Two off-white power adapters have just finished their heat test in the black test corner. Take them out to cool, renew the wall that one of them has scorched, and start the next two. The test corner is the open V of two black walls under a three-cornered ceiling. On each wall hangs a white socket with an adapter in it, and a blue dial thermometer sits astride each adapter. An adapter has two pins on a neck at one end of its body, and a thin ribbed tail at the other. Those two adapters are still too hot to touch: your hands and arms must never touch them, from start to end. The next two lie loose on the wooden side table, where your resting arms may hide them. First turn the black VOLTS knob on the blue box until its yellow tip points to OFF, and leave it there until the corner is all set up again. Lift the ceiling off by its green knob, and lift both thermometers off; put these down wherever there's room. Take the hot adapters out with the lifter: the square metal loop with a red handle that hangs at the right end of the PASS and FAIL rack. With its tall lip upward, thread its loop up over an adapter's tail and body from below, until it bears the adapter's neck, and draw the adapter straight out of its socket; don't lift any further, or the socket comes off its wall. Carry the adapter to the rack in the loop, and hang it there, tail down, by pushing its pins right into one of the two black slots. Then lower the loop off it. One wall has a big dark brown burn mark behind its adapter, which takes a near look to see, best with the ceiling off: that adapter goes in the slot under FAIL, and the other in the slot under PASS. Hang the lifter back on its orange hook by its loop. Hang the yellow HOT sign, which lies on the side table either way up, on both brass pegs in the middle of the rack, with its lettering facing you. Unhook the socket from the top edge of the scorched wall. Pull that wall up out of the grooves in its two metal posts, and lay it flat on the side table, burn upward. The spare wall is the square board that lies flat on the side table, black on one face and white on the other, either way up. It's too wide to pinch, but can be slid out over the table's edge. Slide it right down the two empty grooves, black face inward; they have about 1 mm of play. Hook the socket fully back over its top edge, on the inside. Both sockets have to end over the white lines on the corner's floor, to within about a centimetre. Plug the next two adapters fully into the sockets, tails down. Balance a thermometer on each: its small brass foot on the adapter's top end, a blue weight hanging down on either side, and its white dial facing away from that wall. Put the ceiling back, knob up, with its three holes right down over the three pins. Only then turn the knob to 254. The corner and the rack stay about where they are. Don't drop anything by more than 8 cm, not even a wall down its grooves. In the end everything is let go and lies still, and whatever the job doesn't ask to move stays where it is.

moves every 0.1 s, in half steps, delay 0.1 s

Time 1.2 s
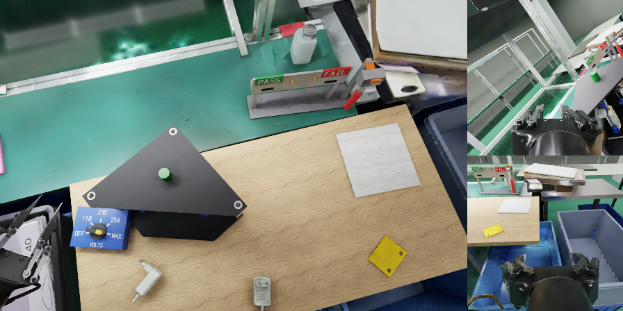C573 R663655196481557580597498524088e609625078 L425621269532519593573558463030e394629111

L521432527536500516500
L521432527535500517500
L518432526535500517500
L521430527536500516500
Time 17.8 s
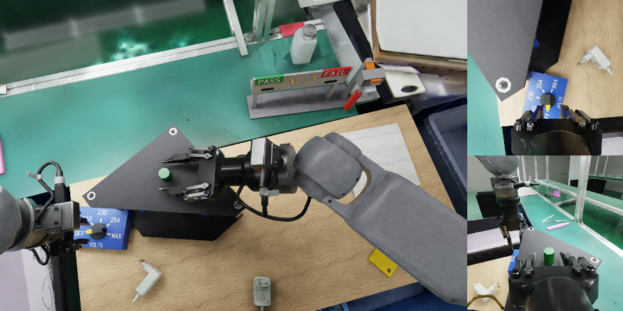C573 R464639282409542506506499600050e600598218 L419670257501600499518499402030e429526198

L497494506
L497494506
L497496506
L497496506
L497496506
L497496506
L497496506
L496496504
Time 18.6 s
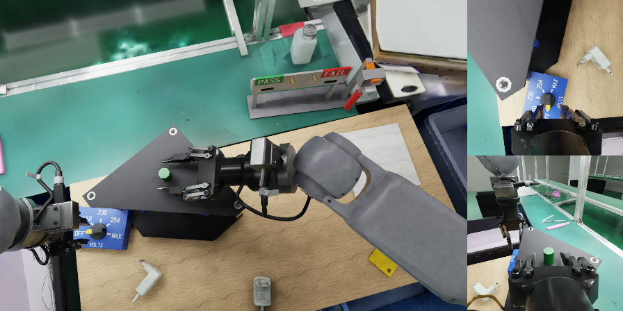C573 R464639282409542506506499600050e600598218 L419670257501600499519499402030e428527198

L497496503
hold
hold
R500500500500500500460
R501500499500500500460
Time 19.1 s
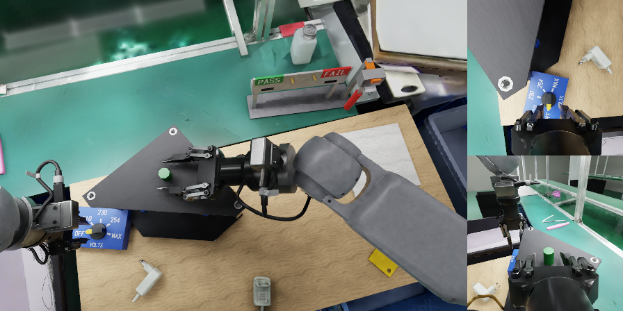C573 R464639282409542506506499600044e600598218 L419669257501600499518499402030e428527198

R500500500500500500461
R500500500500500500480
R501500499500500500481
R501500499500500500481
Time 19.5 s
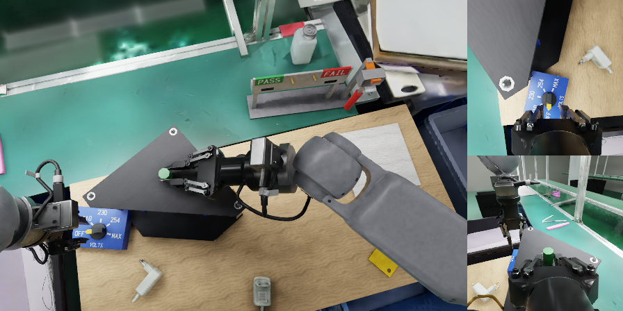C573 R464639282409542506506499600020e600598218 L419669257501600499518499402030e428526198

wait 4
R500480500
R500462500
R500452503
R501452504
R507468523500506500490
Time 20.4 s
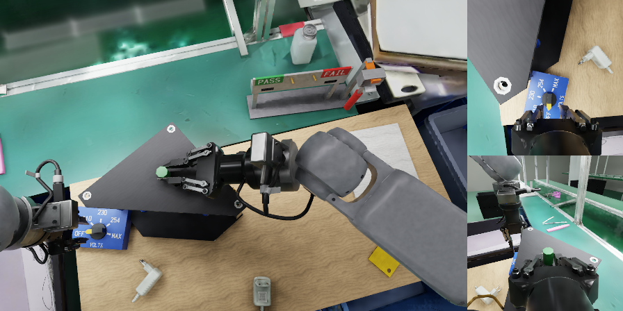C573 R464634282409542506506499600020e600596218 L419669257501600499518499402030e428526198

R511478539500510500490
R517484563501514501490 L520482490503494494500
R521484583501518501490 L542462481505490490500
R529484601501522501490 L563444468508484488500
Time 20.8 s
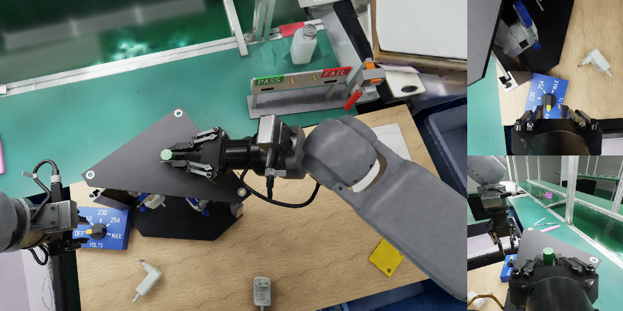C573 R467630292410542513514499599020e599594219 L421666257503600501521500402030e429525194

R533484611500524500490 L574436463509482483500
R534488612499526501490 L579434469511480479500e491484392
R533492611501524501490 L579434480512476478500e483494394
R529508592501520501490 L575442500514476477500
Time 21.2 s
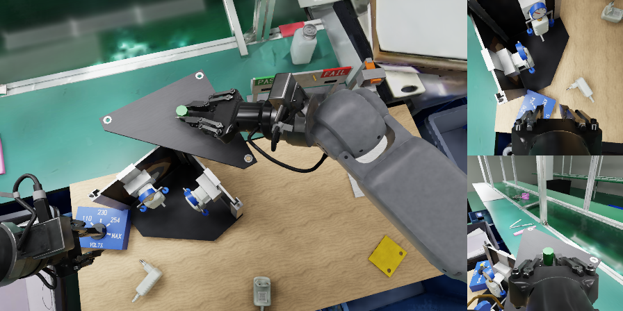C573 R473629313414542528530499595020e594595221 L436653252514599509536504407030e429521176

R526522576500518500490 L566452513514476479500
R520542558500514500490 L549468537514474479500
R516552545500512500490 L538478552515474478500e460516488
R513578529499510501490 L525492564514476479500e447520513
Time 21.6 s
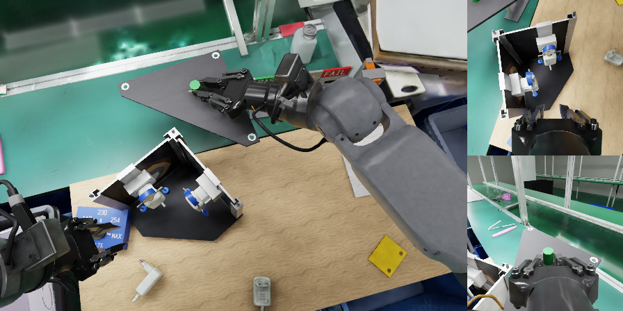C573 R478635327417542538541499591020e590598223 L448644256527594523553505415030e427521165

R510594518500508500490 L517496573512478481500
R508610506 L508502566509482483500
R506612500499504501490 L503506551506486489500
R506612500 L501506528503492494500
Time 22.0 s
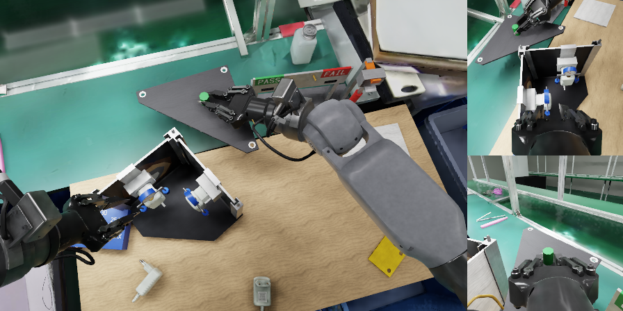C573 R480652330419542541545498589020e589607224 L451643268534588533564504424030e419524169

R506610500500504500490 L501504510
R504588502 L500500503
R503568500
R501546504
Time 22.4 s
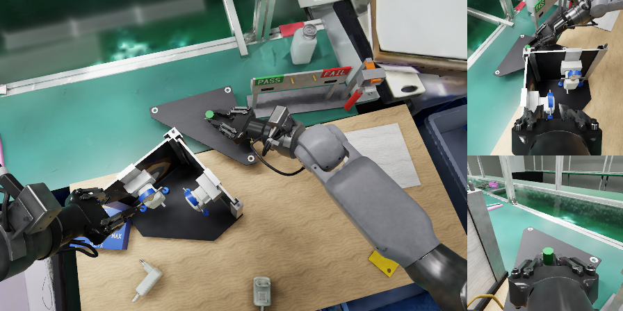C573 R481676330420542543547499588020e587618223 L452643271535587535567503426030e418525171

R501536504e486504505
R500532503e486498505
R501532504
R501526504
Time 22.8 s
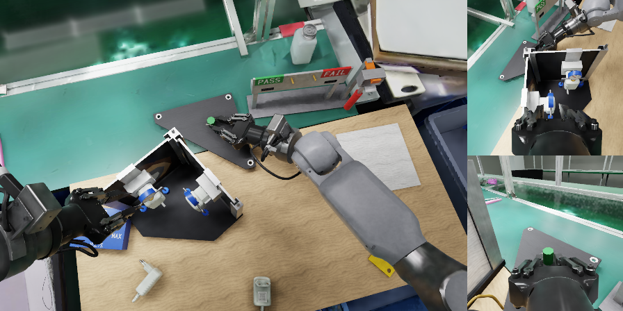C573 R481684330420542543547499588020e584621224 L452643272535587536567504426030e418525171

R501528501
R499516501
Re496492504
Re498490504
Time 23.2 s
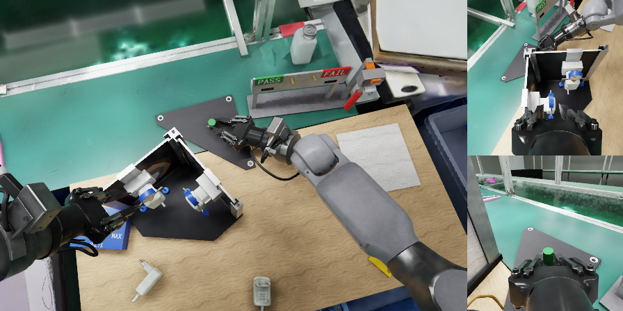C573 R482688330420541544547499588020e583623224 L452643272535587536567504426030e418525171

hold
hold
hold
R500500500500502500530 L508524509500498497500
R500500500500502500530 L516544518502496496500
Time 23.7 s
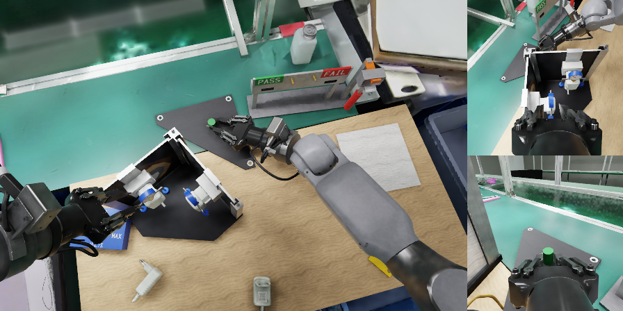C573 R481688331420541544548499588022e582622224 L452644272535586537568504426030e417525172

R499500499500500500525 L519550509
R501498501500500500508 L518542508
L514530509
R501496501e497484506 L511522506e486512523
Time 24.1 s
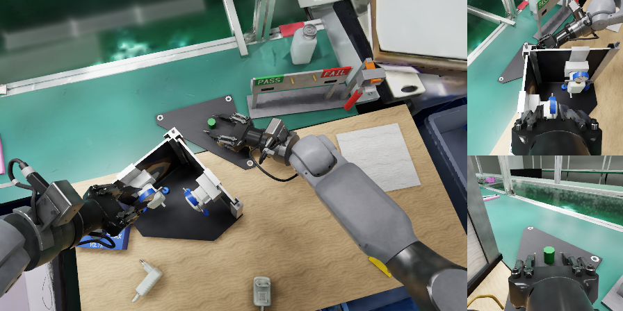C573 R481689330421542544548499588049e583621224 L455652275535586537569503427030e415527179

R516474494e520466501 L504510504e488508511
R529452487
R535446488
R525452486
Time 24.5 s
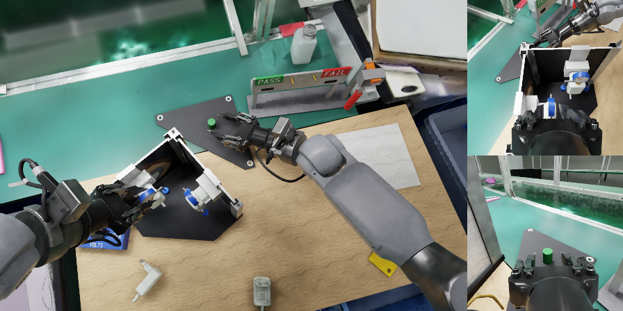C573 R486684329421542544548499588049e587616224 L456654276536586537569503427030e413529182

R509470489
R500484497
R497494500
R499494501
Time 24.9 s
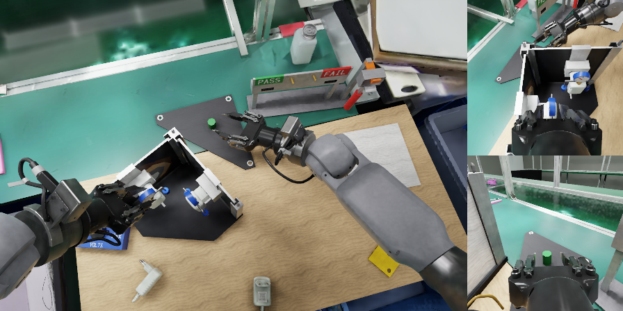C573 R488680327421542544548498588049e591613222 L456654276536586537569503427030e413529182

R499494501
R499494501
R499494501
R499494501
R499496501
hold
L501500499499500499494
L501500499499500499494
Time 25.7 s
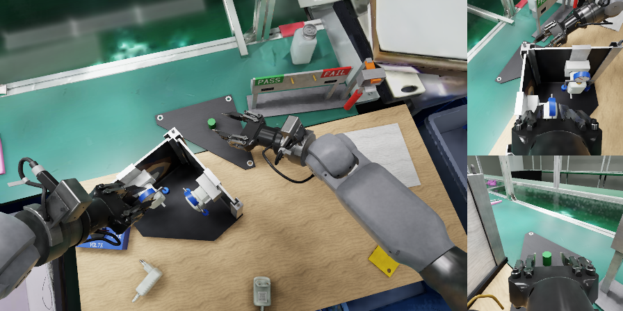C573 R488679327421542544548499588049e591613222 L456654276536586537569503427029e413529182

L501500499500500500488
L501500499500500500488
L501500499500500500488
L501500499500500500491
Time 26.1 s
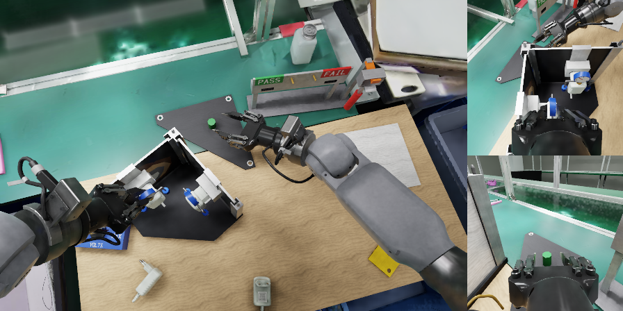C573 R488679327421542544548499588049e591613222 L456654276536586537569503427017e413529182

L501500499499500499493
L501500499499500499494
L501500499500500500495
L501500499500500500495
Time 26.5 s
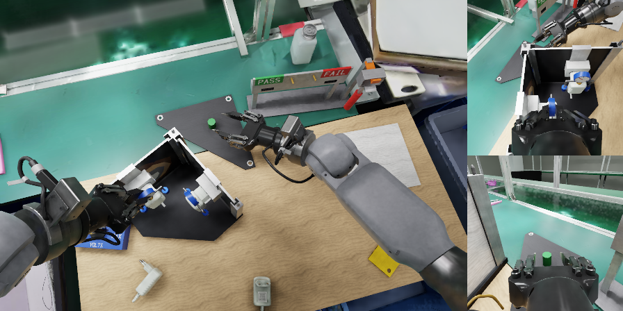C573 R488679327421542544548499588049e591613222 L456654276536586537569503427011e413529182

L501500499500500500504
hold
hold
hold
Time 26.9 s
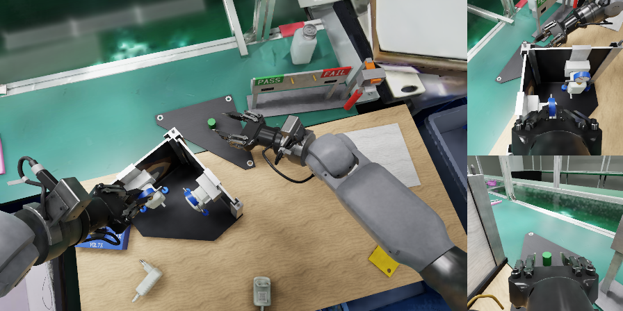C573 R488679327421542544548499588049e591613222 L456654276536586537569503427011e414528181

L503486497
L504470496
L515460487
L522460480
L519460483
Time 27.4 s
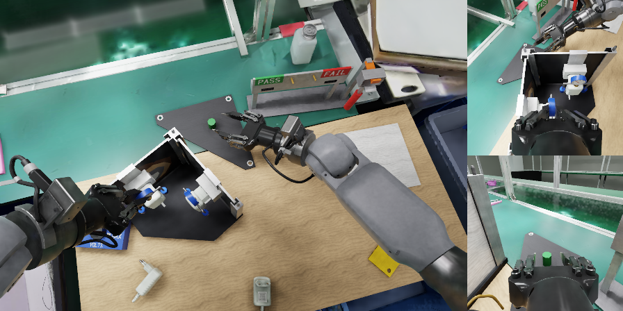C573 R488679327421542544548499588049e591613222 L457648275535586537569503428011e415527177

L510456491499504499500
L498436507500506497500e495500467
L489414521501506499500e493502468
L481400530503506500500
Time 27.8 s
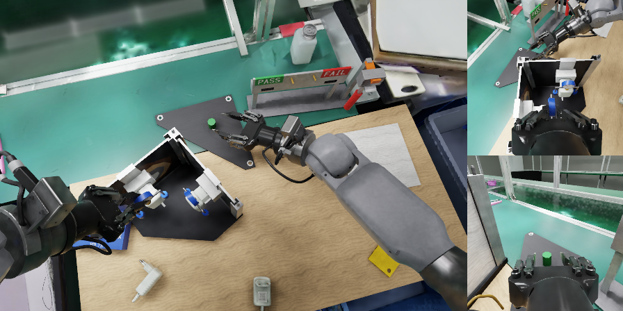C573 R488679327421542544548499588049e591613222 L458639272537587534567501425011e417526171

L477396531503508500500
L466414534504508499500
L460434533503508497500
L449460530500508497500
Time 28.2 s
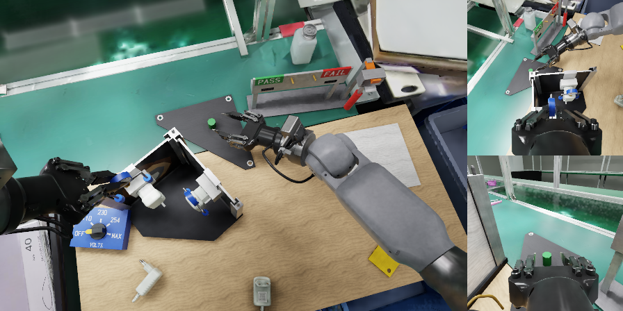C573 R488679327421542544548499588049e591613222 L453621277539586532561501421011e416526168

L439476531499508499500
L428498530499506499500
L421512531499508499500
L424534526497508497500
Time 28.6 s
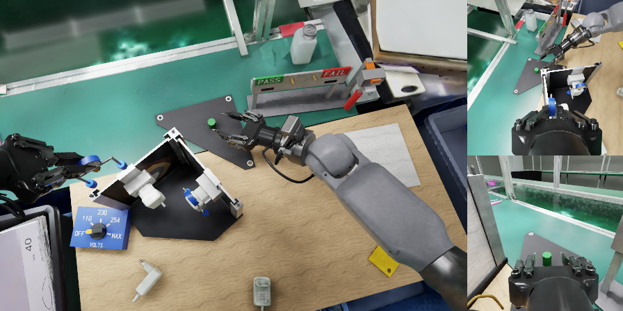C573 R488679327421542544548499588049e591613222 L443617282541586529557501418011e413528173

L429548526499506499500
L441572521499506499500
L448590517497506497500
L460608512497504497500e445556541
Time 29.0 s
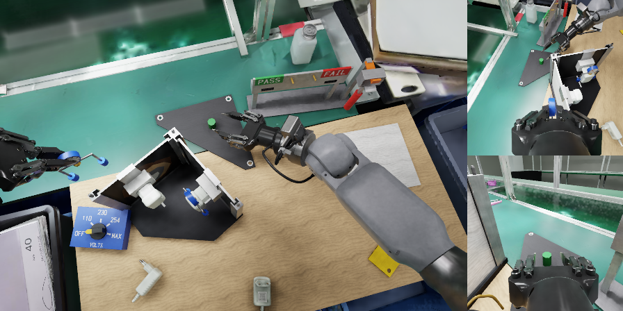C573 R488679327421542544548499588049e591613222 L428629287544586525551499414011e404535183

L468612513500504500500e444560537
L482610510
L485610508499504499500
L487594504
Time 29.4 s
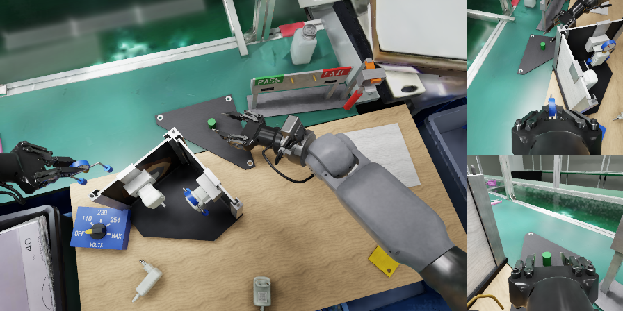C573 R488679327421542544548499588049e591613222 L422652289545586523548498412011e395546191

L488574505e472546523
L493550507e477536513
L497540506501502499500
L498536504
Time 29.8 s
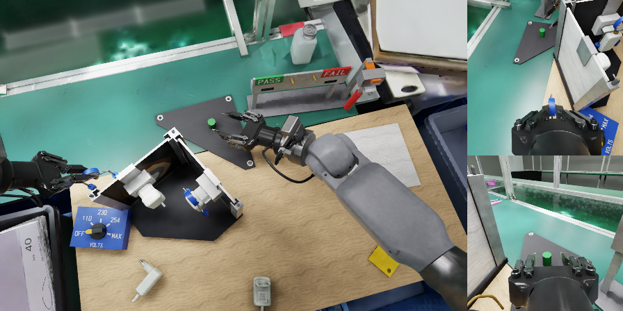C573 R488679327421542544548499588049e591613222 L420666290546586522547497412011e390554196

L497536503
L497532503
L500528503
L498516504
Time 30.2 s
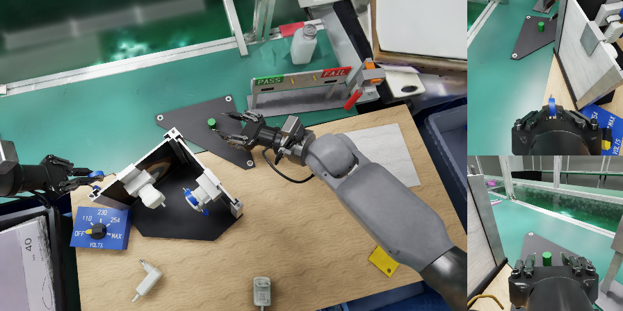C573 R488679327421542544548499588049e591613222 L420672290546586521546497411011e389557198

L500506503
L498500504
hold
hold
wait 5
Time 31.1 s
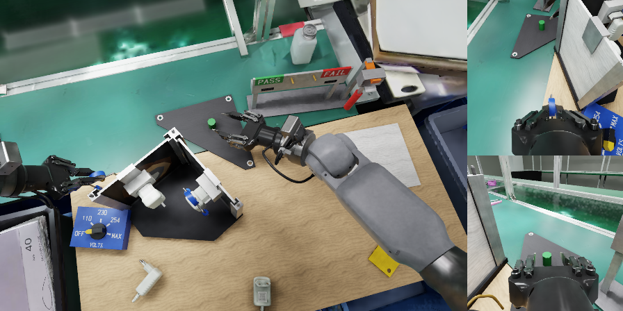C573 R488679327421542544548499588049e591613222 L420674290546586522546498411011e388558199

hold
L500500500500500500540
L500500500500500500540
L500500500500500500531
L500500500500500500512
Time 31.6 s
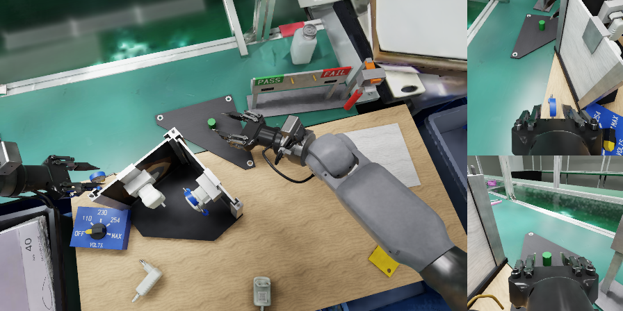C573 R488679327421542544548499588049e591613222 L420674290546586522546498411044e388558199

hold
hold
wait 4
L489476494
L476450489
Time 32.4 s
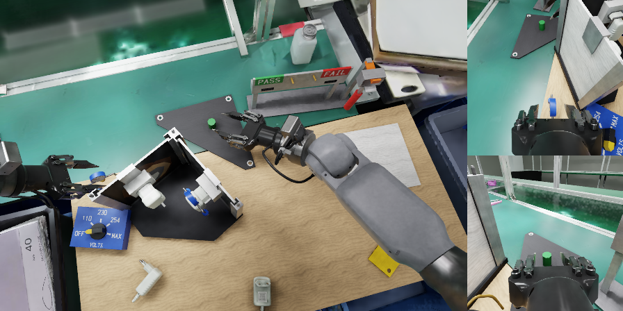C573 R488679327421542544548499588049e591613222 L419674290546586522546498411051e389557198

L479432489500498500500
L489426494
L507418496501498501500
L521410503503496500500e511468461
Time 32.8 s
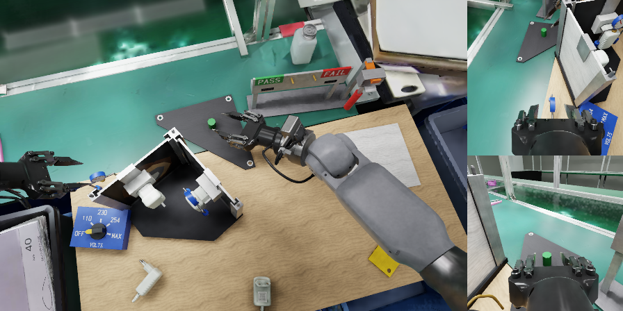C573 R488679327421542544548499588049e591613222 L416661289545586523548499412051e390552193

L538410501503496500500e512470460
L545412500
L557424492503498497500
L562438488503496497500
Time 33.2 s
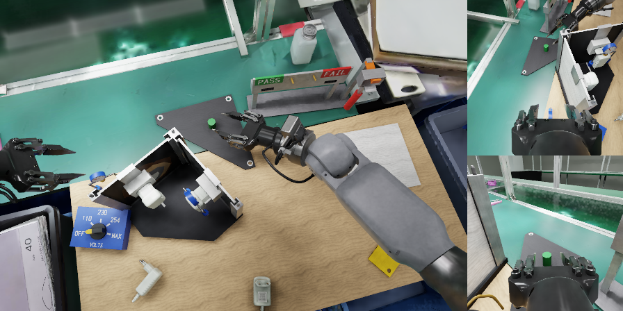C573 R488679327421542544548499588049e591613222 L422643290544586527551501414051e394545186

L578456479503494494500
L591462475505494493500
L602480464505494493500e497496455
L610490460503494494500e495498459
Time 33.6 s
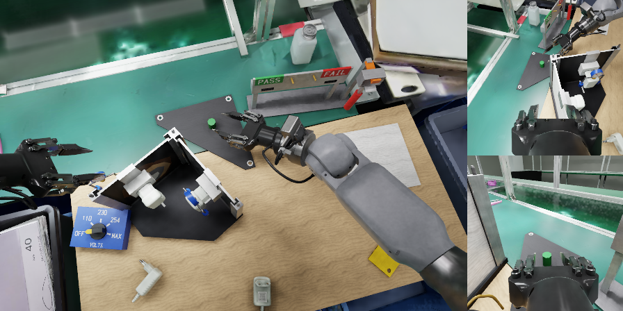C573 R488679327421542544548499588049e591613222 L435635288545584531555502416051e396541179

L614504451500494494500
L609516448497492497500
L601532444494492500500
L595540444494492503500e541466504
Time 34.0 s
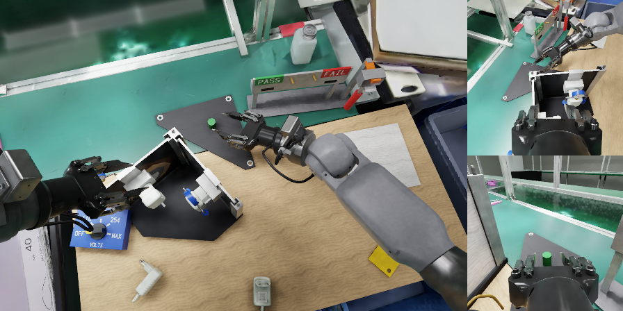C573 R488679327421542544548499588049e591613222 L458635280545581537562501422051e397539173

L573542450493492504500e549460510
L552540456493496504500
L533530471494496503500
L525522477e535476509
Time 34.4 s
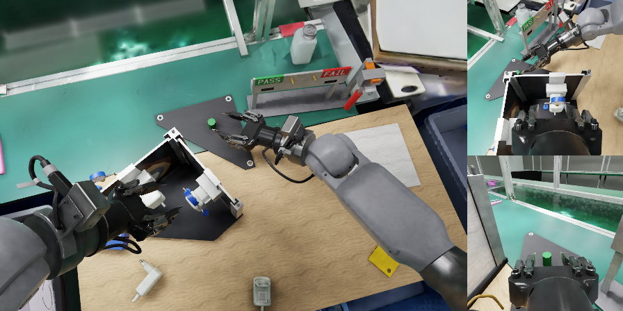C573 R488679327421542544548499588049e591613222 L471642273541583537567500426051e404534174

L515512487e529480506
L505508490
L502504493
L500504494
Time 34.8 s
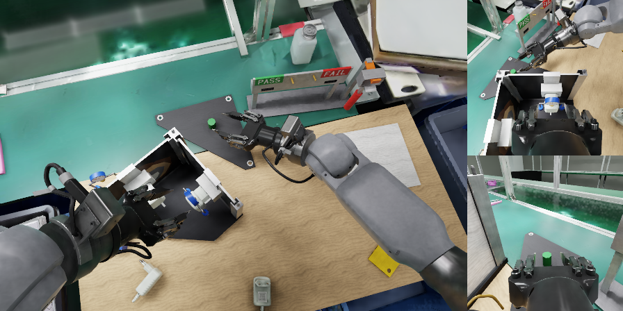C573 R488679327421542544548499588049e591613222 L474643271541584536567500426051e408531176

L500502494
L500502494
L500504494
L500502494
L500502494
L500502494
L500504494
L500504494
L502502496
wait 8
L510522508499498499500
L519544515
L519548515
L518540514
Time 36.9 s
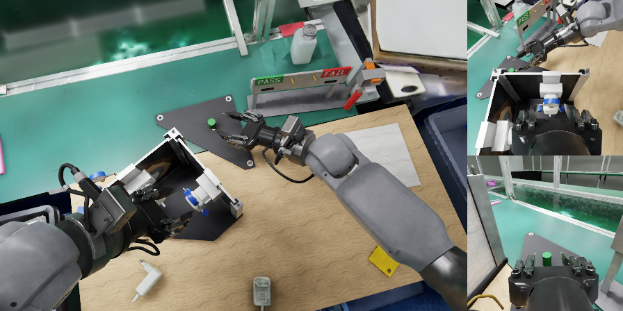C573 R488679327421542544548499588049e591613222 L476649272541584536568499426051e408532181

L514528512
L509520513
L504508510
L501500507
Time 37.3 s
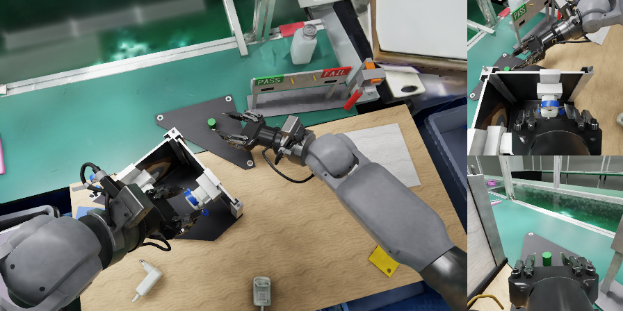C573 R488679327421542544548499588049e591613222 L479654273541584535567498426051e409533188

L500498506
L498498507
L498498507
L498498507
L498498504
L498498504
L498498504
L498498504
L498498504
L498498504
L498498504
hold
L500500503501498499494
L499500501501498499494
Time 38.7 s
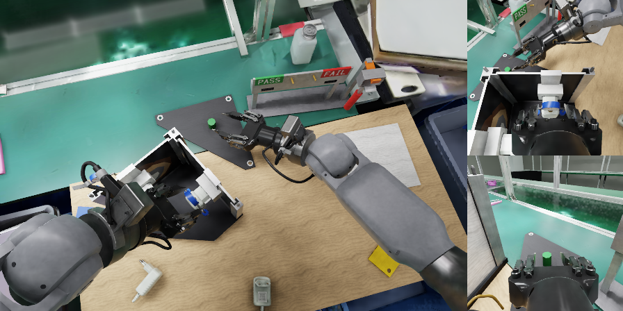C573 R488679327421542544548499588049e591613222 L479654274541584536568498426051e409533189

L500500497499500499488
L502502496497500500488
L502502496497500500488
L503500497500502500488
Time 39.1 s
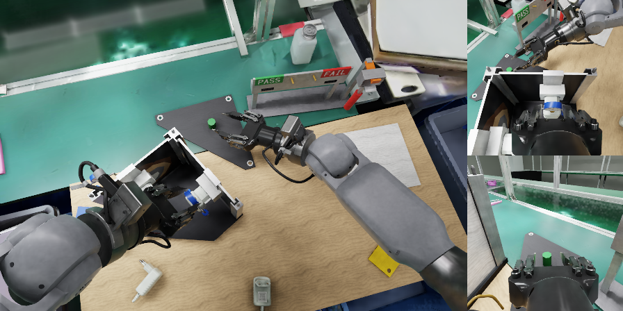C573 R488679327421542544548499588049e591613222 L478654275541584536569498427037e409533189

L502500496500502500488
L503502494499502499488
L504502496499500499494
L503502494499500499494
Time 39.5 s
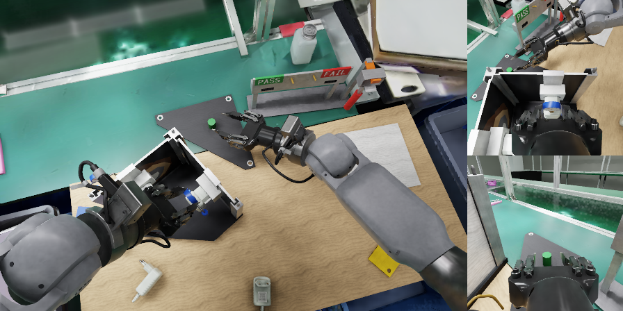C573 R488679327421542544548499588049e591613222 L478654275541584537568499427034e409533189

L503500494500500500494
L502500496500502500504
L502502496
L503502497
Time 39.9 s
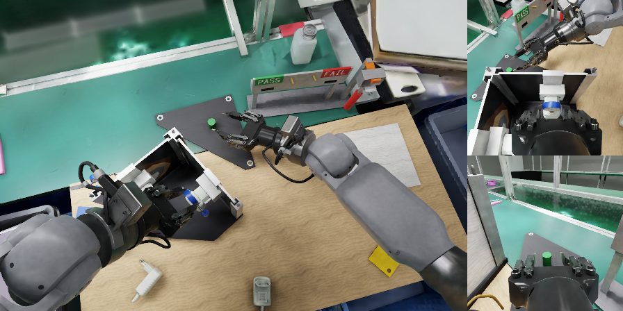C573 R488679327421542544548499588049e591613222 L478654275541584537568499427034e409533188

L504502496
L503500494
L503500494
L503502494
L502502496
L503500497
L504500496
L503502494
L503502494
L502500496
L503500497
L503502494
L503502494
L503500494
L503500497
L503502497
L503502494
L503500494
L503500494
L503502497
L503502497
L499486496
L496470496
L485458489
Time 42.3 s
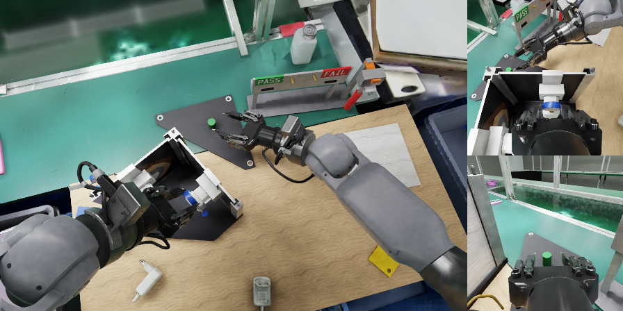C573 R488679327421542544548499588049e591613222 L478653274541584536568498427034e408533187

L477458480
L472450484500498500500
L475442490
L470416503
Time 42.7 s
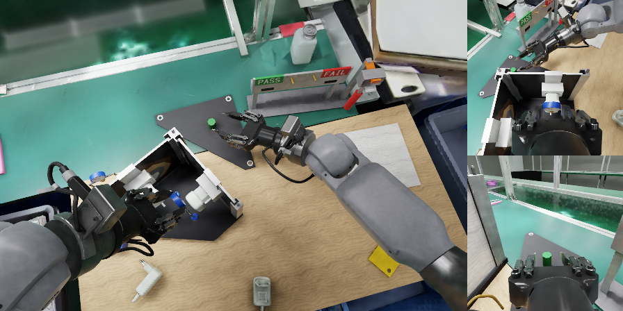C573 R488679327421542544548499588049e591613222 L473644272541584536568498427034e408531176

L463398512
L459404523503496500500e542472454
L456422529e555468475
L444444540499494501500
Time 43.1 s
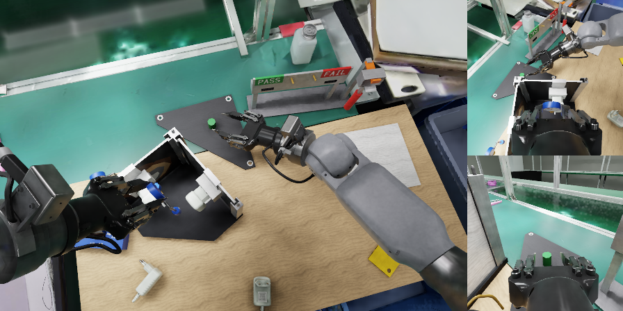C573 R488679327421542544548499588049e591613222 L466626274541584536569498428034e411528167

L435456553499492501500
L424476568499490501500e526488547
L418490579499488501500e528488564
L412510585497486503500
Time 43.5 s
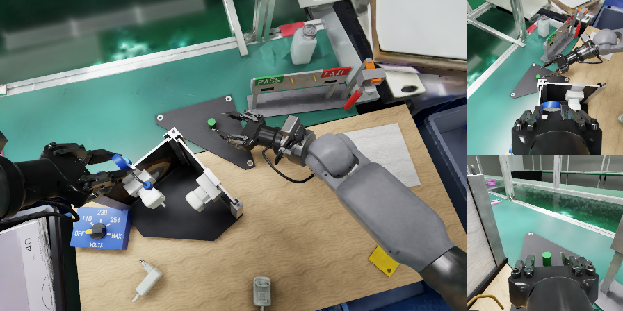C573 R488679327421542544548499588049e591613222 L453619285538584538573498432034e416526171

L416518586497488503500
L428536581496488501500
L438548580497488500500e504520588
L458566564497490500500e507522580
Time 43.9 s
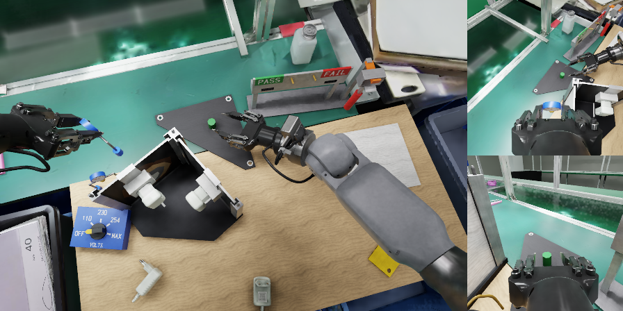C573 R488679327421542544548499588049e591613222 L437624303533586540579498439034e416528187

L470576551497490503500
L495594537499492501500
L514606528500494500500
L526618511
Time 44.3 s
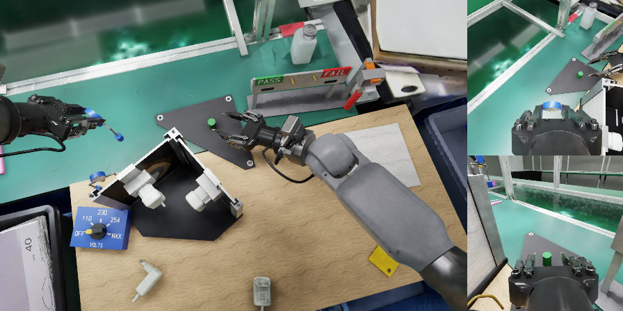C573 R488679327421542544548499588049e591613222 L432639314529586542583499444034e416534201

L534622505496498498500
L531602502
L527582497496498498500e481538536
L518558500e478532523
